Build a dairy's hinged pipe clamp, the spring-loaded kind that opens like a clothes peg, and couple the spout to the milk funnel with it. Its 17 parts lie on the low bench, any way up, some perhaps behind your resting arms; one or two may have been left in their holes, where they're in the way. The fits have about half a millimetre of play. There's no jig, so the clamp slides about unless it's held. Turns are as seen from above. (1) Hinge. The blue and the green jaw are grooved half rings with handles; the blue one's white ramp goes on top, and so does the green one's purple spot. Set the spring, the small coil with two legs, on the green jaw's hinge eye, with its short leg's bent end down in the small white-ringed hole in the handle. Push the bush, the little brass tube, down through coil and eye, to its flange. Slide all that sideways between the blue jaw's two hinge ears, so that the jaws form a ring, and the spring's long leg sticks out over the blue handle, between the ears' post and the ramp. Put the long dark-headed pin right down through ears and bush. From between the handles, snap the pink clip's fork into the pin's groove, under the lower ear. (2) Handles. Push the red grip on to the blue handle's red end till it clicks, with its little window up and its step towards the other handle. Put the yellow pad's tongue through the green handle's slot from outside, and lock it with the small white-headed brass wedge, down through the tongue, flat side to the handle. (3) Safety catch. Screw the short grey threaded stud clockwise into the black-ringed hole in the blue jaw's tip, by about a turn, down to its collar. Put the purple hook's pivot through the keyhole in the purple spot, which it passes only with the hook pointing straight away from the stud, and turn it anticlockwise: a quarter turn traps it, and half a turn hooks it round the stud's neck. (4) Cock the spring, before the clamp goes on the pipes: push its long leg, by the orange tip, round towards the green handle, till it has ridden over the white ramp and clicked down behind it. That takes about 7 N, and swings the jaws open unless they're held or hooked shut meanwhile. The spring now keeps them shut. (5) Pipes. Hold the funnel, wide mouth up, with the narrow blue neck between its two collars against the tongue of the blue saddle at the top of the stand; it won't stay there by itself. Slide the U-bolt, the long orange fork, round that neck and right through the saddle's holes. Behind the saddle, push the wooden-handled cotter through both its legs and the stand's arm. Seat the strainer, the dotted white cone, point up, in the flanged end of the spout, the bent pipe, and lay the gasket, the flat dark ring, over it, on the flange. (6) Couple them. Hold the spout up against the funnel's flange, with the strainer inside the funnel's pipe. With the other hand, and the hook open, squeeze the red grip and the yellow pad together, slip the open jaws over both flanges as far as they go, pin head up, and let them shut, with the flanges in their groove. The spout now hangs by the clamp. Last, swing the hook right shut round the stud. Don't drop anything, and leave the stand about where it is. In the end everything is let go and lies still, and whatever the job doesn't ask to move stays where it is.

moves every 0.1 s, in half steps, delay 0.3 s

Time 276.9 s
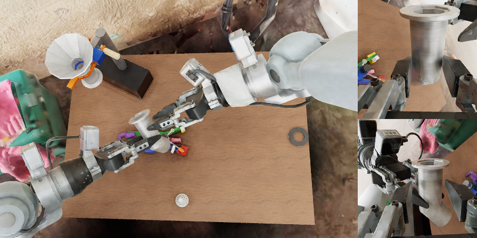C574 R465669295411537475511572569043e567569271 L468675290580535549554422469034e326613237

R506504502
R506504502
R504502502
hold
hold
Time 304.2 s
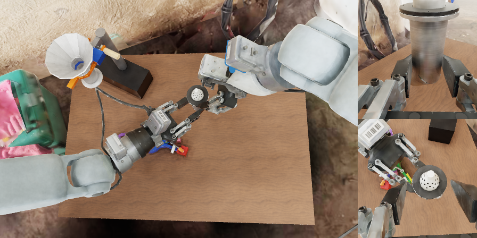C574 R490677314444582511519500598057e582574241 L491698315580517558559499419034e359633253

R485526485503494508507 L440498496498482504490
R484542479501494508505 L425498491496478504490
R493528484 L456498495498488500490
R493526486498498504509 L459494493498488500490
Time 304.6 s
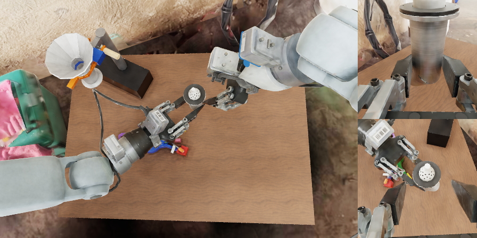C574 R491674313441580512518498598062e583572237 L486698315576518563564500423034e357633252

R489532487501496508509 L438496496498482502490
R488544479499494508506 L423500491496478504490
R495528486 L455500493496486502490
R493526488498496504508e496522502 L458500495498488500490
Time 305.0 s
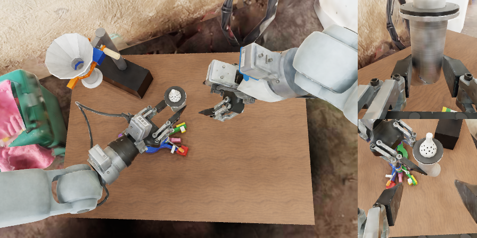C574 R489680310437577510515499599070e583575239 L474697314567520571573500431034e350631247

R487532487500496506508e492528505 L438500498498482502490
R487542483499496508506 L421506496496478504490
R493526490 L457502493498486500490
R495528490500496504508 L458502497500486500490
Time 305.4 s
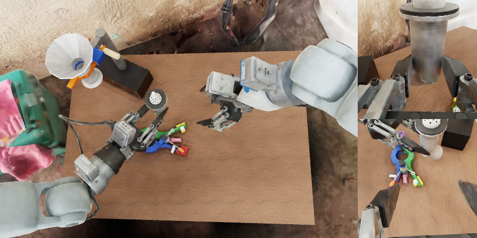C574 R486687307434574508511500599078e581578241 L462697314558523578581500441034e346630242

R489532487500494506508 L436506505502482500490
R486542479498494506506 L422510504502478500490
R495528486 L452508501500486502490
R495528488500498504508 L454512501502486502490
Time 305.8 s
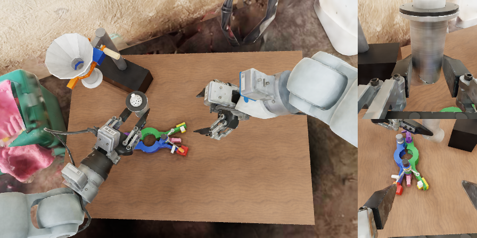C574 R483693304429571505507500600086e580583243 L450698313546523586588499453034e342629237

R489532487501496508508 L436512507504482500490
R486542479499494508506 L422524506504478500490
R495528488 L448516504502486500490e500506470
R493532486498498504507 L455524515502486500490e510512473
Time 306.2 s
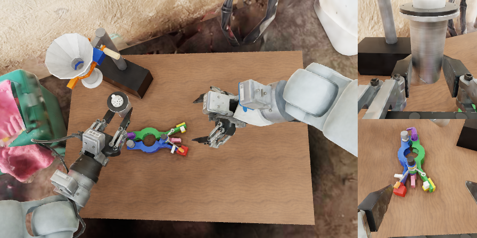C574 R481698302427568504505500600093e578586245 L441699314538521590592500462034e341629233

R489538485501496508507 L454526525506484500490
R488542479498494506505 L450530526506484502490
R493538488 L474520528502492502490
R492530497500498502500e486528501 L494510530
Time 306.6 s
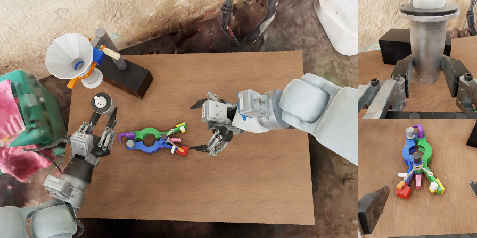C574 R478706298423564500501501600101e575592247 L430703317526517595596499474034e343631230

R492524497e490526497 L502500532e510508495
R494516500 L502500524e507508489
R496506502 L497504518
L499504516
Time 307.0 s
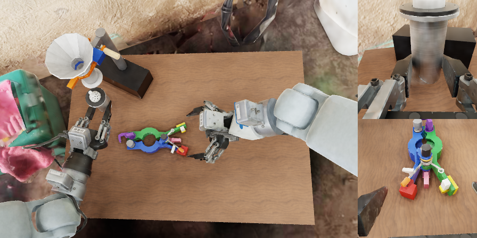C574 R477712297422563499500501600101e572596248 L429705322524517595597500475034e345633230

L499502516
L501500518
L501502518e507506491
L501500516e507506485
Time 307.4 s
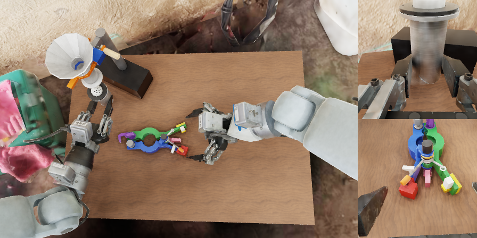C574 R476712297422563499500501600101e572598248 L429705325524517596597500476034e347634229

L494502506
L496504500
L498504500
hold
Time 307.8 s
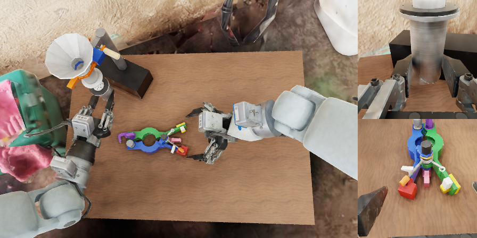C574 R476712297422563499500501600101e571598248 L429705328524517596597500476034e347634228

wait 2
R492518499
R484532499
R486526497
R492524497
R492526497
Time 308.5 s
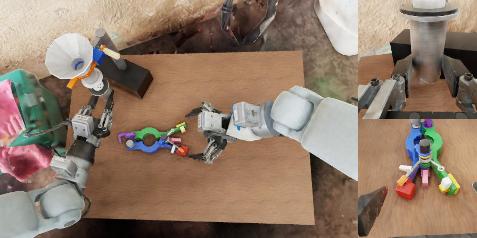C574 R474715297422562500500500600101e570600249 L429705328524517596597500476034e347635228

R492522495
R498514494
R500510498
R500506496500500500485
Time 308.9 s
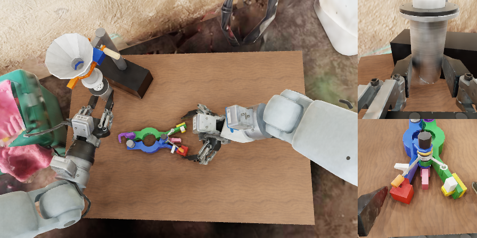C574 R472719297422562500500501600101e568603251 L429705328524517596597500476034e347635228

R500502496500500500485
R502502496500500500489
R502502496
R502502496
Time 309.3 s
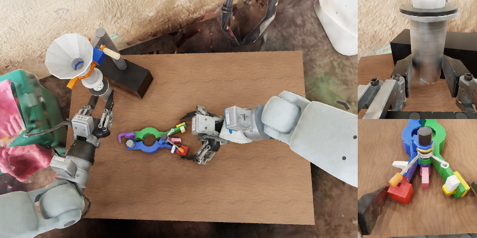C574 R472720298422562500500500600088e567604251 L429705328524517596597500476034e347635228

R502502496
R502502496
R506500496500498500490
R508498497500498500490
R510498499500500500486
R510500499498500500489
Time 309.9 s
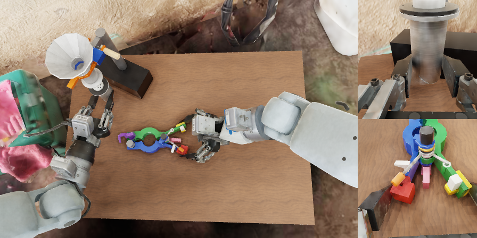C574 R472720297422562500500500600085e567604251 L429705328524517596597500476034e347635228

R510498501498500498485
R510500501500500498488
R510500499500500500484
R510500499500500500488
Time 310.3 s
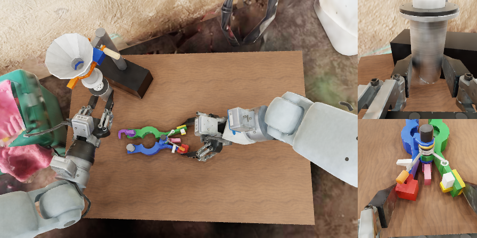C574 R474720297422562499499500600072e567603250 L429705328524517596597500476034e347635228

R510500499500500500484
R508500499500500498488
R508500499500500498484
R506500500500500500487
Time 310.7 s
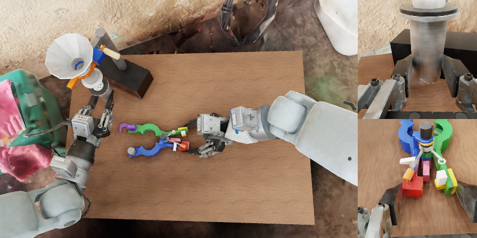C574 R475719297422562500499500600058e568603250 L429705328524517596597500476034e347635228

R506500500498500500477
R504500498498500500481
R502502500500500500485
R500502500500500498485
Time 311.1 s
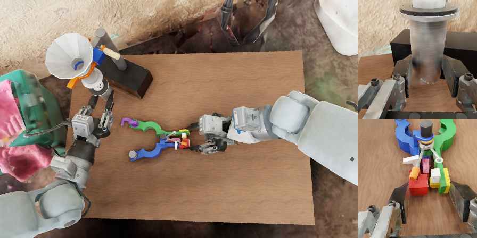C574 R476719297422562499499500600042e568602250 L429705328524517596597500476034e347635228

R500502500500500498485
hold
R502500500
R502500500
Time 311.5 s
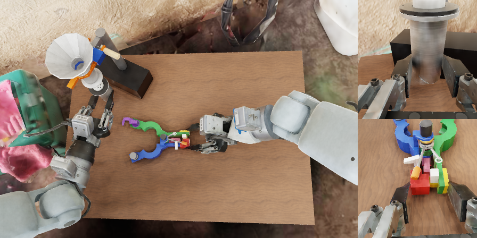C574 R476719297422562499499500600042e568602250 L429705328524517596597500476034e347635228

hold
R510490501 L500496500
R518480503 L500490502500500498490
R521470507 L498486504
R515466507 L498488504502500498490
R506448522500506502490 L498486502e499502484
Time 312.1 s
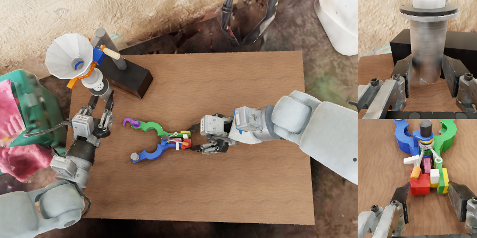C574 R479718296422563499499501600042e570601249 L430705328524517596597500476034e347635228

R497434536500510502490 L498482502e497500482
R489436537502508504490 L498486500
R484438535502508504490 L500486500
R486434535500510502490 L498484500
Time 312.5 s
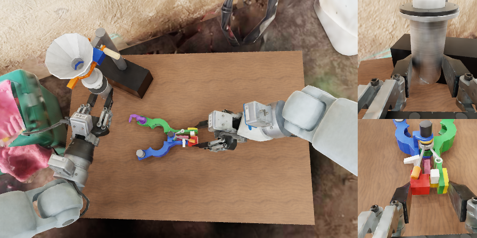C574 R482709300423563502504501600042e574595246 L429702328524516596597499476034e346634226

R485432539502510502490 L498484500
R483430541502508504490 L498484500
R485428541500510504490e511486483 L498484500e497500486
R487432541500510502490e511488483 L496486500e497500484
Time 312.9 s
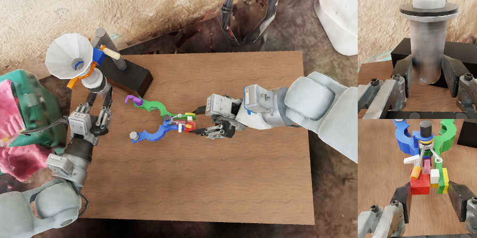C574 R481699306423563507510502599042e576591244 L430700328524516596597499475034e346634225

R480438535502508504490 L496486500
R478450526500506504490 L498486500
R480456528500506502490 L500486502
R486464523 L500490500
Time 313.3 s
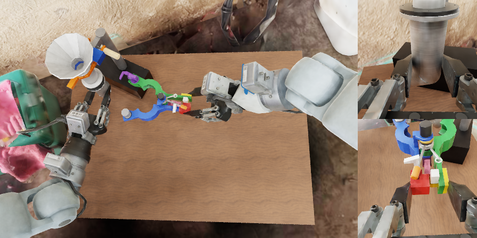C574 R479688312423563511517502599042e578588242 L429698328524516596597499476034e345633224

R479476516 L498492500
R477488510 L496494500
R474492506 L496494500
R476490508 L496494502
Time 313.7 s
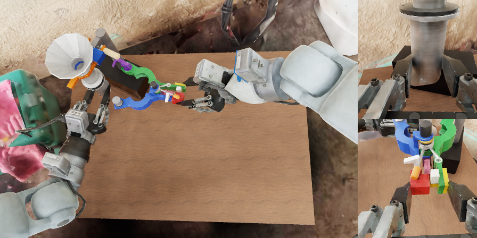C574 R476683316424563513519503598042e578587243 L430696328525516596597499475034e344633223

R484492507 L496496502e503502488
R488490505 L496494500e503502486
R492492505 L498494500
R494492504 L502492500
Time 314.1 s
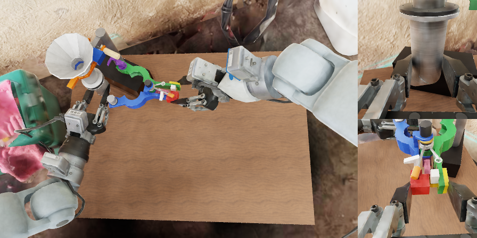C574 R473683317423563513519503598042e578587244 L429696328524516596597500475034e344633223

R494492504 L500490502
R494492504 L500490500
R494492504 L498490500
R494492504 L496492500
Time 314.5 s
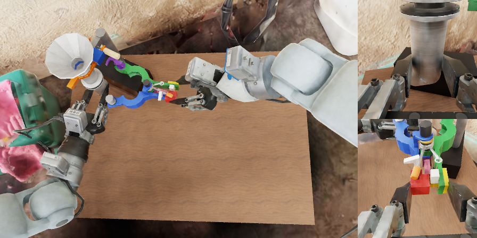C574 R473683317423563513519503598042e578587244 L430695328524516596597499475034e344633221

R494492504 L496492502
R496494504 L498492502
R496496502 L498494502
L498494502
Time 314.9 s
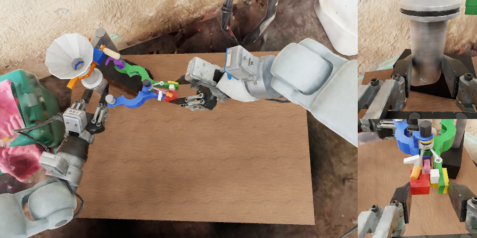C574 R473682317423563513519503598042e578587244 L430694328525517596597499475034e343632221

L496494502
L496494502
L498494502
L498494502
L498494502
L498494502
L498494502
L498496502
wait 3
R496498502502502502490
R492498503
R490500499
R488500497
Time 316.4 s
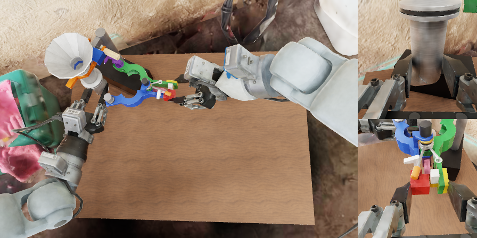C574 R472681318423562515520502598042e578588244 L429694328524517596597499475034e343632221

R488500499
R488500499500500502490
R480502503
R472502504
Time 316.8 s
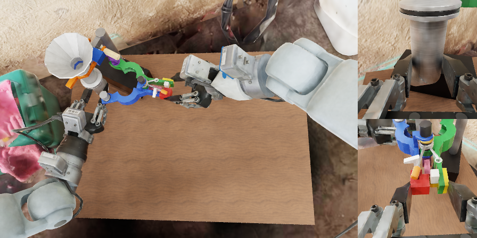C574 R470681318422561515520502598042e577588245 L429694328524517596597499475034e343632221

R468504504
R468502504
R466502504
R466502504
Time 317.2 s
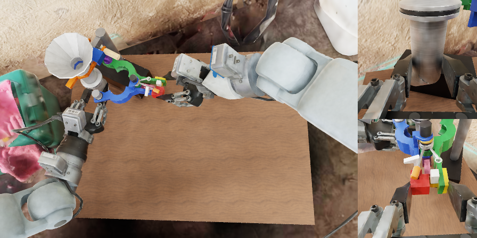C574 R465681319422561515520501598042e575590247 L429694328524517596597499476034e343632221

R466500504
R468500506
R480500503
R484502503
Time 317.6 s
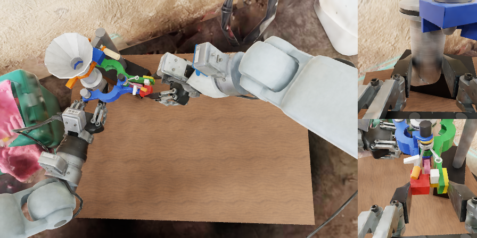C574 R457681320422561515520502598042e573593251 L429694328524517596597499476034e343632221

R486504505
R484502503e492516503
R490502505e494514498
R494504500
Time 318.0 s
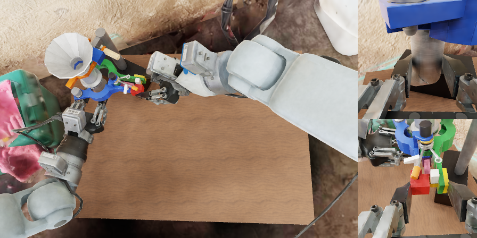C574 R452680321422560515520501598042e571594252 L429694328524517596597499476034e343632221

R494506500
R494506500
R494506500
R496506502
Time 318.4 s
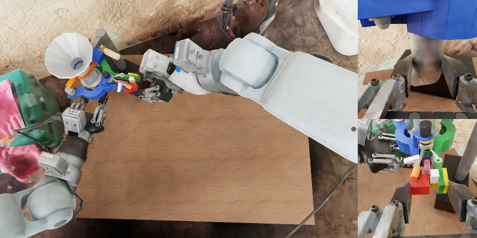C574 R450680322422560515520501598042e570596253 L429694328524517596597499476034e343632221

R494506502
R498506500
R502504500
R504504500
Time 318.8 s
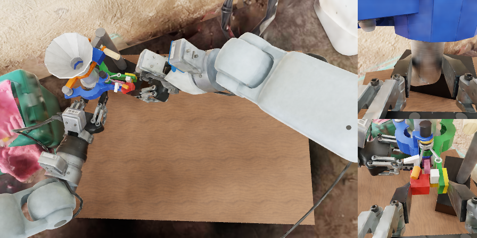C574 R449680322422560515520502598042e569597254 L429694328524517596597499476034e343632221

R504504498
R504504498
R502504498
R502504500
R504504500
R504504498
R504504498
R504504498
R502504498
R502504498
R502504500
R500504500500500504490
R500504500500500504507
R502504500
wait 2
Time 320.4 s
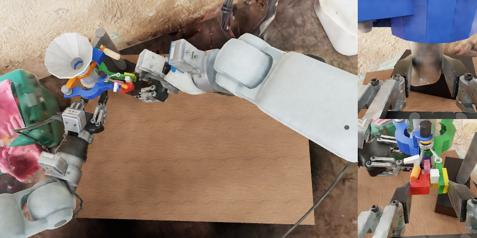C574 R449681322421559515520501598043e569597254 L429694328524517596597499476034e343632221

hold
R500502500498500500514
R498502500
R498502500500500498506
hold
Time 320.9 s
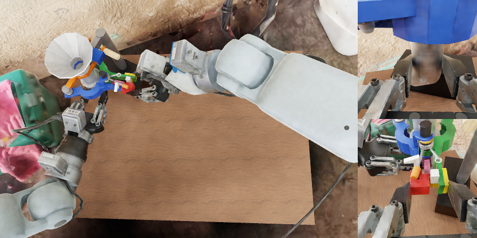C574 R449681322421559515520502598046e569597254 L429694328524517596597499476034e343632221

R498502500500500500504
R496502500
R496504500500500500506
R498504500
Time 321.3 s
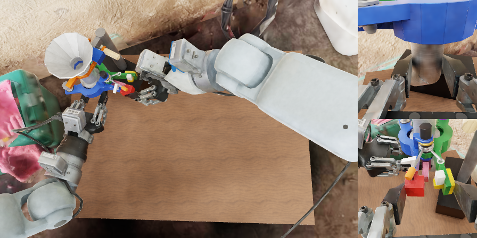C574 R448681322421559515520502598059e569598254 L429694328524517596597499476034e343632221

R498504500500500498507
R496504500500500498505
R496504500500500498508
R496504500500500500505
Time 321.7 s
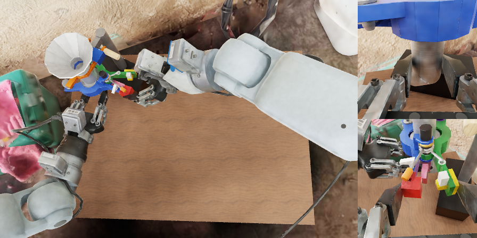C574 R447681322420559515520502598066e568598255 L429694328524517596597499476034e343632221

R496506500500500500507
R498506500500500498505
R496506500500500498507
R496506500500500498505
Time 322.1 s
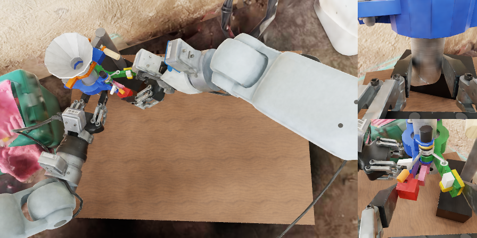C574 R446681323420559515520502598076e568598255 L429694328524517596597499476034e343632221

R498506498500500498516
R502506498500500498513
R504506498500500498509
R504506498
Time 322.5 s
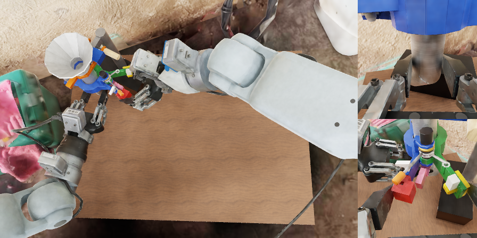C574 R445681323420559515520502598087e567599256 L429694328524517596597499476034e343632221

R502506498
R502504498
hold
hold
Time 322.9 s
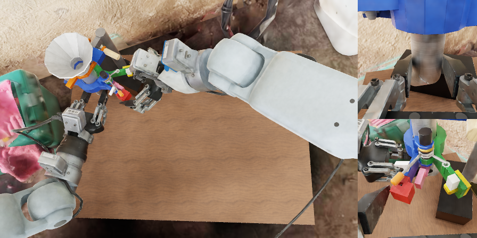C574 R445682323421559515520502598096e567599256 L429694328524517596597499476034e343632221

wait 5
L500500500500500500517
L500500500500500500517
L500508496498500500513
L499526486494500502500
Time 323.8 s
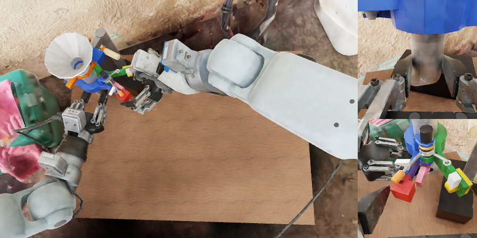C574 R445682323421559515520502598096e567599256 L429691329524514596597498476041e343632222

L499522488
L499520488
L499520488
L493520464
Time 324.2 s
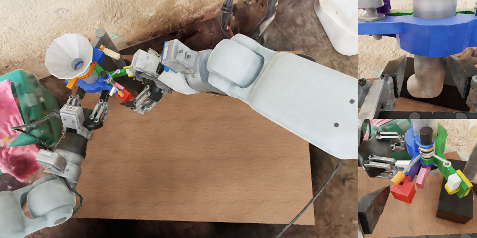C574 R445682323421559515520502598096e567599256 L429690330524514596597498476049e342632221

L488520441
L487522425
L487520425
L489492437488514507493
L490464445483528513493
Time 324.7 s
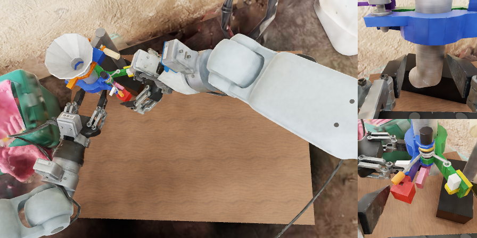C574 R445682323421559515520502598096e567599256 L427690322523514596597498477049e339629219

L487434455483534513485
L491430455481534511488
L487428457483534511485
L485428457483534511491
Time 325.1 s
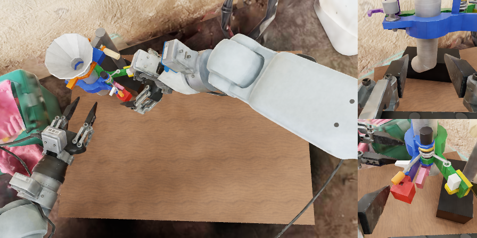C574 R445682323421559515520502598096e567599256 L423681311538526589591503460038e324612218

L476442474483534511495
L475450488485536511500
L466474525491536511474
L466494553492536507474
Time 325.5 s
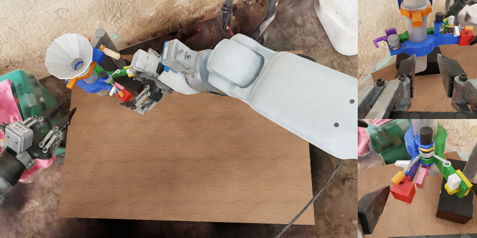C574 R445682323421559515520502598096e567599256 L420668305555537575580502440026e312590221

L461516573496532504485
L462524579498530502500
L470526556498518502500
L474524556500514500500
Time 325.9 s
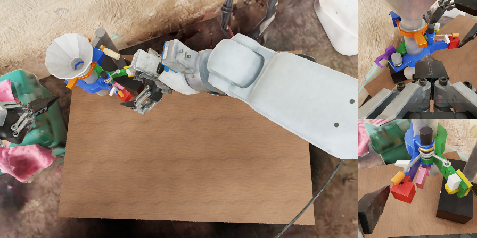C574 R445682323421559515520502598096e567599256 L417664314574541553558501418000e309578225

L487528547496520498500
L482526553498516500500
L483522541498510500500
L488524529498508500500
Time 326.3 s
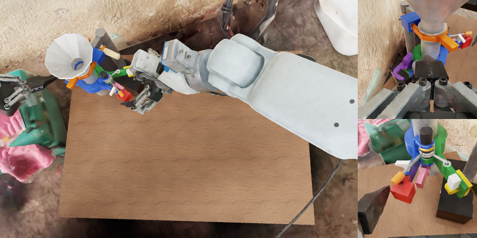C574 R445682323421559515520502598096e567599256 L415665323582540542546500411000e311585229

L490524525498508500500
L489524521496506500500
L489522517496504500500
L491522513496504500500
